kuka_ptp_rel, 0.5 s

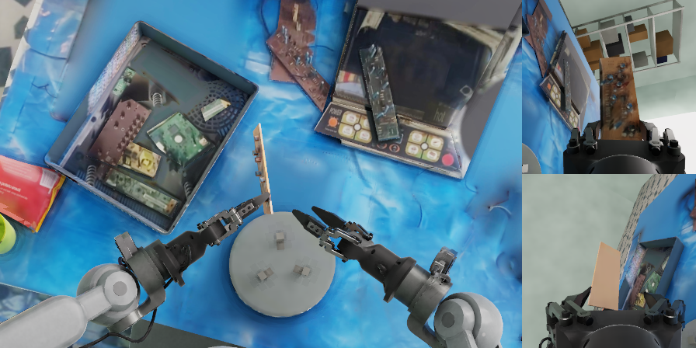R joints 92 -57 -157 100 70 -29 -34, 351 -65 238, 51 84 -19, 28 -37 -89, 89. L joints 65 -45 22 -94 -102 -5 26, 364 10 232, 67 -74 -9, -10 -20 97, 59. Camera 115 -20 1451, 23 3 -97, 11 -99 0

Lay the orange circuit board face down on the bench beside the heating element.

R: PTP_REL {A1 4.72, A2 -3.37, A3 -1.38, A4 -7.49, A5 1.01, A6 -4.20, A7 -7.40}
L: PTP_REL {A1 -2.36, A2 -6.16, A3 0.22, A4 13.40, A5 3.50, A6 4.27, A7 19.65}
L: GRIP(18.0)
